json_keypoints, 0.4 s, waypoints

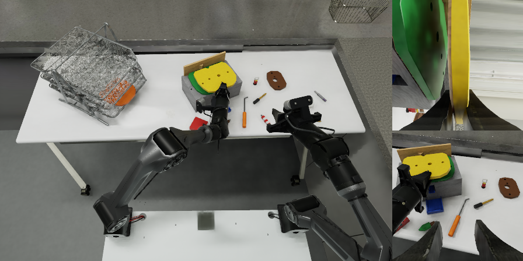R 261 -228 285, 85 20 -48, 23 -97 1, 32. L 474 -85 140, 98 -18 -6, 7 4 100, 12. Camera -141 47 895, 49 -2 -87, -3 -100 1
{"right": {"points": [158.4, -252.3, 343.0, 254.5, -203.1, 284.6, 266.7, -253.5, 285.2]}, "left": {"points": [356.2, -63.2, 147.8, 475.1, -84.1, 156.1, 472.9, -85.2, 124.3]}}

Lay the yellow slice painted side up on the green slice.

{"right": {"points": [158.4, -252.5, 343.1, 254.5, -202.9, 284.7, 266.8, -254.0, 285.2]}, "left": {"points": [355.2, -62.0, 141.0, 473.8, -82.7, 142.9, 472.3, -83.4, 123.0]}}
